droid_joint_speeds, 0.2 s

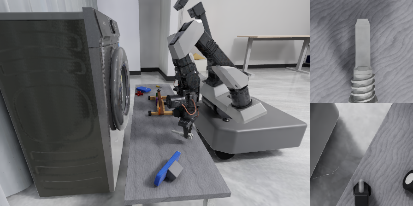R joints 69 137 -86 29 -21 -51, 153 39 384, 1 1 -100, 89 45 1, 34. L joints 11 115 -25 -24 -4 53, 219 387 345, 0 3 -100, -67 -74 -3, 19. Camera 451 1023 770, -12 -92 -37, -99 13 -1

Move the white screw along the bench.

[0.00, 0.00, 0.00, 0.00, 0.00, 0.00, 0.60, -0.55, -0.01, 0.02, 0.02, 0.10, -1.88, 1.00]
